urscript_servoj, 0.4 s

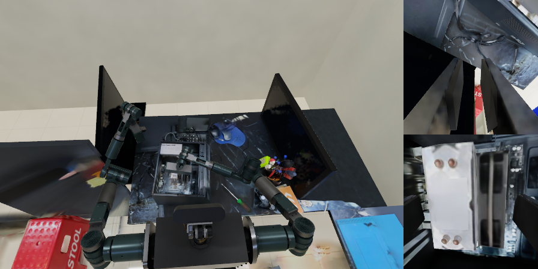R joints -24 110 23 -57 43 87 76, 451 123 148, 25 17 -95, -11 -97 -20, 80. L joints -156 -87 122 -73 -38 128 24, 583 326 342, 0 2 -100, -88 -48 -1, 14. Camera -122 2 1393, 56 -3 -83, -6 -100 0
servoj([-0.4251, 1.9257, 0.4055, -0.9921, 0.7466, 1.5157, 1.3233]) # right
rq_move(2) # right
servoj([-2.7229, -1.5155, 2.1288, -1.2730, -0.6684, 2.2347, 0.4197]) # left
rq_move(209) # left

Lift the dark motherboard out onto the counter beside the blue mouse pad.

servoj([-0.4892, 1.9386, 0.3950, -0.9489, 0.6999, 1.4669, 1.2926]) # right
rq_move(0) # right
servoj([-2.7243, -1.5105, 2.1245, -1.2712, -0.6713, 2.2330, 0.4268]) # left
rq_move(213) # left
